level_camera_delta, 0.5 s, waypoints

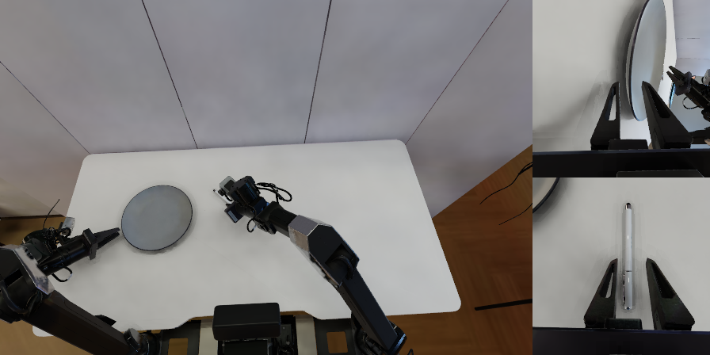R -114 853 390, -53 70 47, 67 0 74, 32. L -470 853 284, 61 48 63, 47 -86 21, 27. Camera 888, 0 87 49, 100 0 0

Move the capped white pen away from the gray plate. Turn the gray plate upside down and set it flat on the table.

R480527513499499499499 L520511516500502501499
